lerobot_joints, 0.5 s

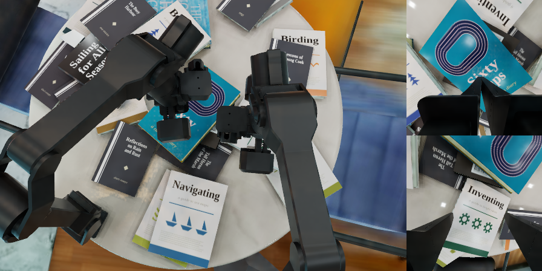R joints 30 109 95 -67 -2 -81, 340 -23 121, 12 10 -99, 92 35 15, 80. L joints -11 95 77 -63 7 47, 319 141 121, 12 -15 -98, -85 -52 -2, 0. Camera 154 5 771, 19 9 -98, 44 -90 0
{"right_j1.pos": 30.1, "right_j2.pos": 109.3, "right_j3.pos": 94.9, "right_j4.pos": -67.0, "right_j5.pos": -1.6, "right_j6.pos": -80.9, "right_grip.pos": 93, "left_j1.pos": -11.5, "left_j2.pos": 95.3, "left_j3.pos": 76.6, "left_j4.pos": -63.1, "left_j5.pos": 7.1, "left_j6.pos": 47.0, "left_grip.pos": 0}

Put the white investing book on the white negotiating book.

{"right_j1.pos": 22.7, "right_j2.pos": 125.1, "right_j3.pos": 118.3, "right_j4.pos": -76.7, "right_j5.pos": 1.7, "right_j6.pos": -112.0, "right_grip.pos": 93, "left_j1.pos": -40.0, "left_j2.pos": 86.8, "left_j3.pos": 65.3, "left_j4.pos": -48.3, "left_j5.pos": -3.9, "left_j6.pos": -9.7, "left_grip.pos": 0}
